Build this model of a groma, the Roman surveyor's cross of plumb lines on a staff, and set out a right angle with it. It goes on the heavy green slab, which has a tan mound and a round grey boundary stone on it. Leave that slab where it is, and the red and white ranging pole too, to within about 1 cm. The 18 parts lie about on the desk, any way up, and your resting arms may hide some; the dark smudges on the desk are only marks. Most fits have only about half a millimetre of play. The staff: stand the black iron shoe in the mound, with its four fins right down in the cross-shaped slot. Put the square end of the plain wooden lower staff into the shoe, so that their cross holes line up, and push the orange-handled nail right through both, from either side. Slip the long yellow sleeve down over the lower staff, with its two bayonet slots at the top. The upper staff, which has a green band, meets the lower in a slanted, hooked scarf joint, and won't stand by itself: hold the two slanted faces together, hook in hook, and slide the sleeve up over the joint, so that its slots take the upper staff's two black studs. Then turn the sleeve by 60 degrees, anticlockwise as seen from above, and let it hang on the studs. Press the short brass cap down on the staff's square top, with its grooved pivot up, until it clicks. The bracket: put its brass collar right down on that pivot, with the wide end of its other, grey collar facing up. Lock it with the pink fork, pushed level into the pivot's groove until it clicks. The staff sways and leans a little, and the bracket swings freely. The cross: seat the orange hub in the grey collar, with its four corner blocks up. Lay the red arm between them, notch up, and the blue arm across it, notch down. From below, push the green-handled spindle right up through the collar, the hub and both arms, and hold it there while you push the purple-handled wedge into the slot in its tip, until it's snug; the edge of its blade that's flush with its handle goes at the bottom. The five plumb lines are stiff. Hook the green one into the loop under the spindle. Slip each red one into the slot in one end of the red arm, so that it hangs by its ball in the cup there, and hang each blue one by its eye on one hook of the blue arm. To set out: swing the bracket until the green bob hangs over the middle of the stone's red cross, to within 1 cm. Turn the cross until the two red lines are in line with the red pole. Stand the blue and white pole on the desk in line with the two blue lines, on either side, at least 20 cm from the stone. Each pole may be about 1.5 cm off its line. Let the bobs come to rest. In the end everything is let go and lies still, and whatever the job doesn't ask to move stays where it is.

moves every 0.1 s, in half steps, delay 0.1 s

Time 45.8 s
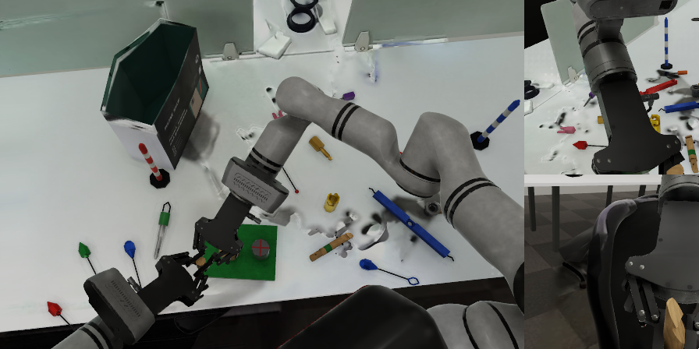C570 R477708283450552431415486551016e559653310 L480699285559551563566514427015e456674190

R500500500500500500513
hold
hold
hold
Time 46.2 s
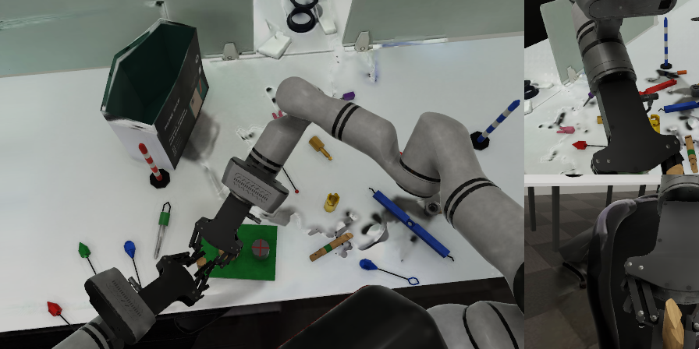C570 R477708283450552431415486551030e560653310 L480699285559551563566514426015e456674190

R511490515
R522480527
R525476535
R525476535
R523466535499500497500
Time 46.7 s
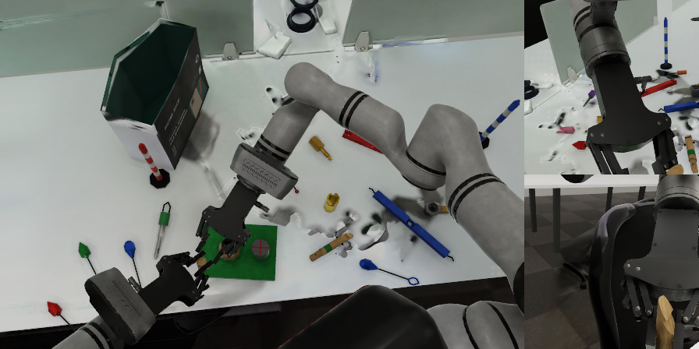C570 R480704287450551431415486551030e561651312 L480699285559551563566514426015e456674190

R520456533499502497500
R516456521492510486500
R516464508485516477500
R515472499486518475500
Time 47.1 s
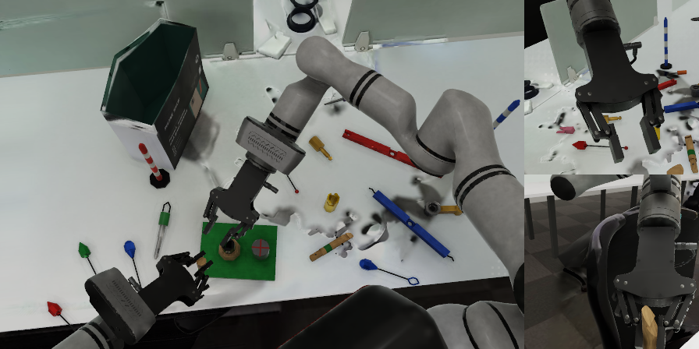C570 R484695293450552431418496556030e564647316 L480699285559551563566514426015e456674190

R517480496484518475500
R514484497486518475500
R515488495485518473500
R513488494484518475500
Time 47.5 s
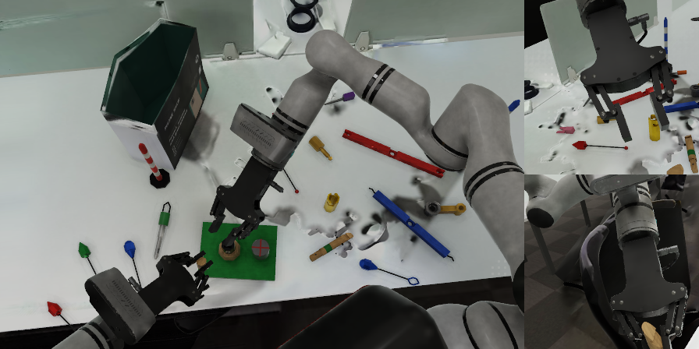C570 R487690292450553431428519567030e569646317 L480699285559551563566514426015e456674190

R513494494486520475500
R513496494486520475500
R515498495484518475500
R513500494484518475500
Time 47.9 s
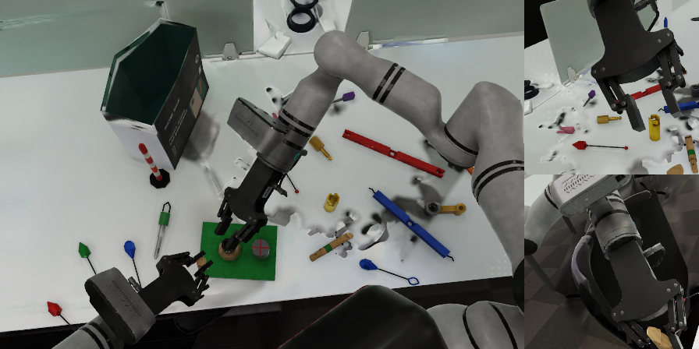C570 R489688290451554432444541572030e573645318 L480699285559551563566514426015e456674190

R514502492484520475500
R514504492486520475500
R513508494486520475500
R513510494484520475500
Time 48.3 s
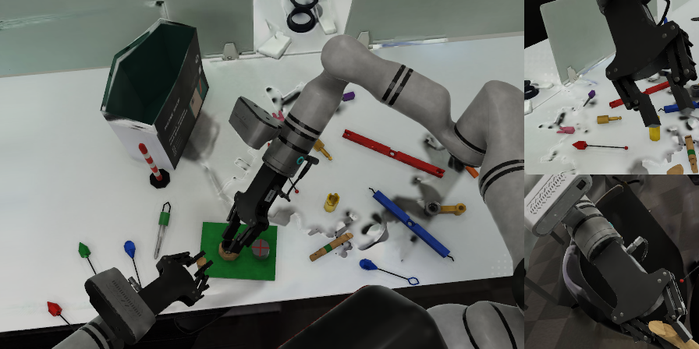C570 R491688288451555432462557573030e576645318 L480699285559551563566514426015e456674190

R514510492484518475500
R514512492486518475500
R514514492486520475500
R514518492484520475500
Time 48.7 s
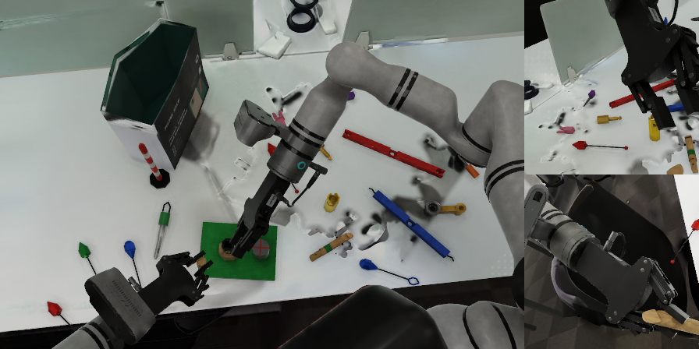C570 R493690287452556433485570569030e579645318 L480699285559551563566514426015e456674190

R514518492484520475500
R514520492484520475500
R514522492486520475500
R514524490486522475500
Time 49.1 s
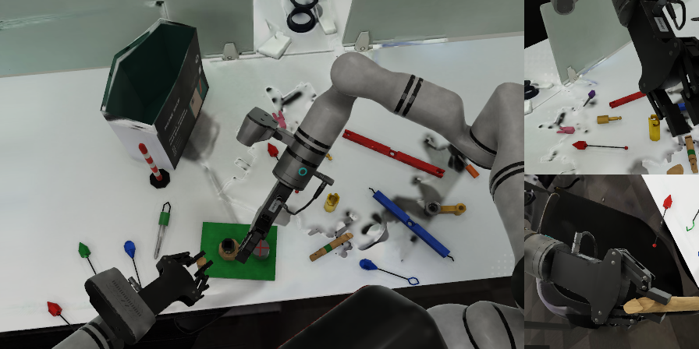C570 R495694285452557433513580559030e582646318 L480699285559551563566514426015e456674190

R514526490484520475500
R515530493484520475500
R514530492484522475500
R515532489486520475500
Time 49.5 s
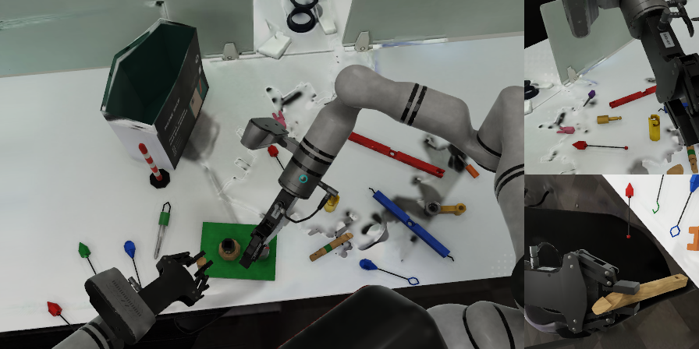C570 R498699283452558434537581545030e585647317 L480699285559551563566514426015e456674190

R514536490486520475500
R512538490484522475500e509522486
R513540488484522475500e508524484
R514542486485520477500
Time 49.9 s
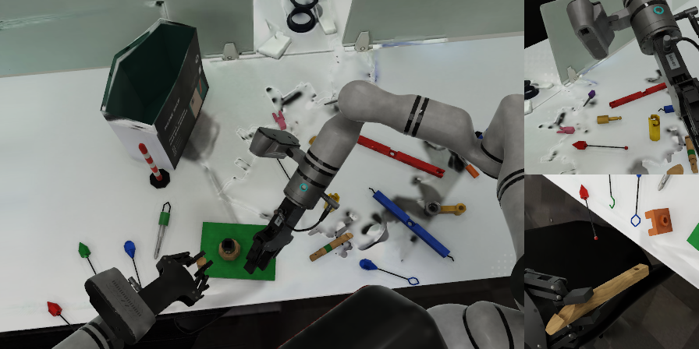C570 R500706282453560435559576527030e587650315 L480699285559551563566514426015e456674190

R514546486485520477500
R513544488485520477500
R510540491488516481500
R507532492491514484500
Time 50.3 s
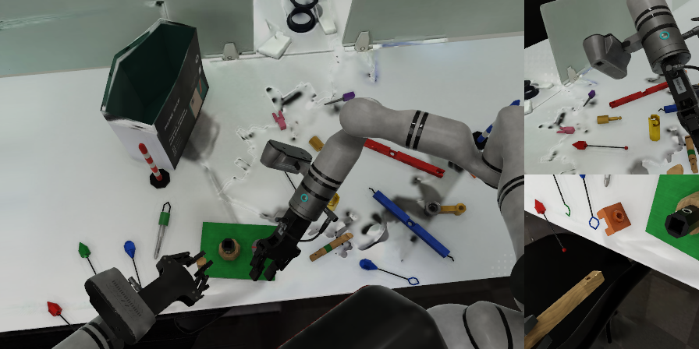C570 R503715279453561436573567510030e589653313 L480699285559551563566514426015e456674190

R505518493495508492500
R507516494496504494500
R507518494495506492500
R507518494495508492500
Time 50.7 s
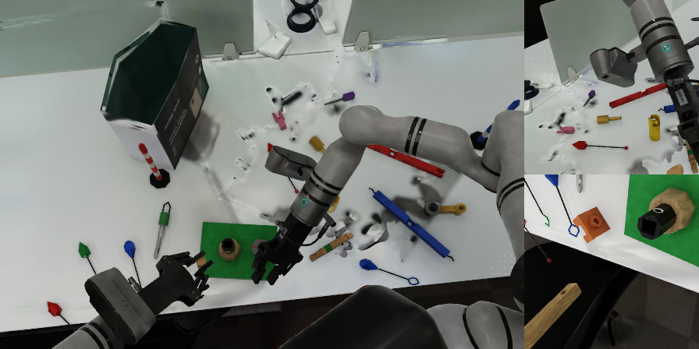C570 R504719279454561436578562502030e589654312 L480699285559551563566514426015e456674190

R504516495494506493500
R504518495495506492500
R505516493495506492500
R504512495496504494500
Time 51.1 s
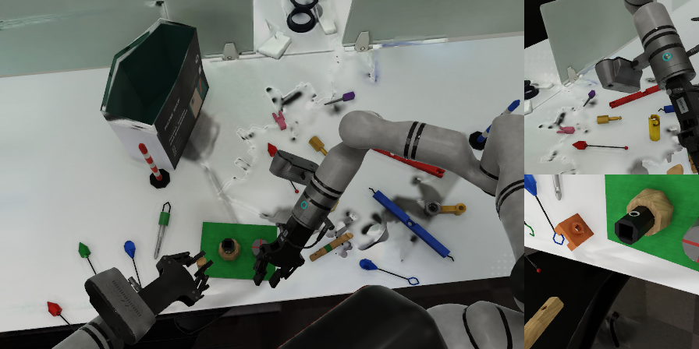C570 R504722278454561436582557496030e589655311 L480699285559551563566514426015e456674190

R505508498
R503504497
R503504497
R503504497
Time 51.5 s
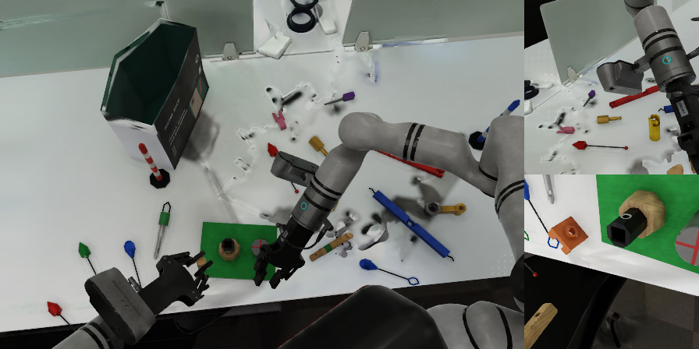C570 R504723278454561436583556494030e588656311 L480699285559551563566514426015e456674190

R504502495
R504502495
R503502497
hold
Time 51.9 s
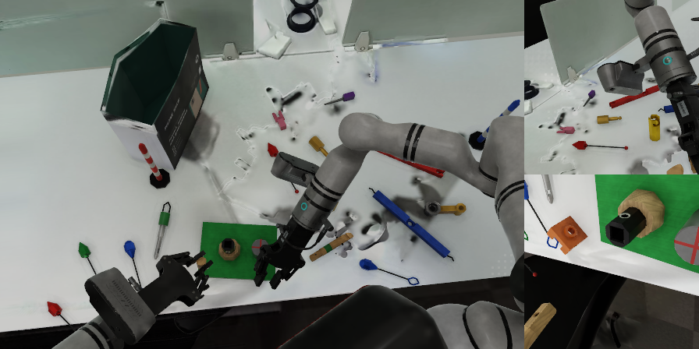C570 R505723278454561436583556494030e588656311 L480699285559551563566514426015e456674190

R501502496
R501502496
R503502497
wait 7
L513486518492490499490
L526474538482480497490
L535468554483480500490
